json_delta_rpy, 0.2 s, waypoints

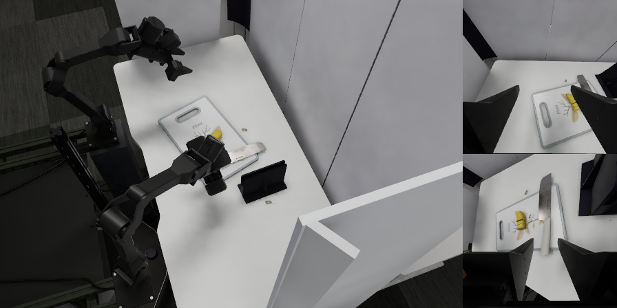R 333 -38 130, 34 48 -81, 13 -87 -47, 40. L 353 297 276, 78 1 -63, 2 -100 1, 86. Camera 181 -699 1285, 17 50 -85, 95 -33 0

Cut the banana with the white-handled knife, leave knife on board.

{"right": {"position": {"x": -2.0, "y": -1.9, "z": 7.2}, "rotation": {"roll": -2.3, "pitch": -0.3, "yaw": -0.1}}, "left": {"position": {"x": 0.0, "y": 0.0, "z": 0.2}}}
